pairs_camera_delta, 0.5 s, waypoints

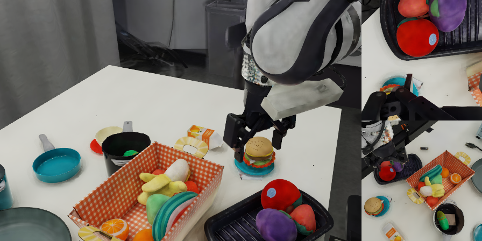R 153 67 695, 2 86 52, -90 24 -37, 88. Camera 556, 0 -86 -52

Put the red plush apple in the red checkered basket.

position x=+51 y=+11 z=-12 rotation rx=-0.2 ry=+12.0 rz=+8.1 grip=+1
